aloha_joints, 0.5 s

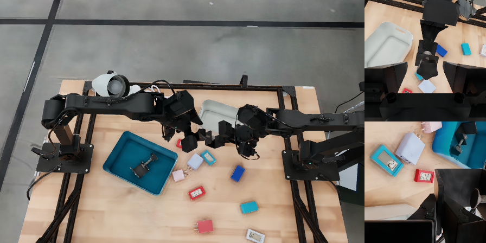R joints -7 70 46 -23 -7 -96, 32 -120 175, -1 69 -73, 0 73 69, 4. L joints 7 102 90 -32 5 172, 38 -43 243, -1 -71 -70, -98 -14 15, 59. Camera -302 10 1039, 42 2 -91, 3 -100 0
[0.126, 1.788, 1.566, -0.553, 0.090, 3.004, 0.74, -0.128, 1.221, 0.801, -0.409, -0.119, -1.675, 0.05]

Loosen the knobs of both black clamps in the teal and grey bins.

[0.129, 1.788, 1.566, -0.553, 0.106, 2.967, 0.28, -0.116, 1.214, 0.795, -0.400, -0.086, -1.659, 0.00]
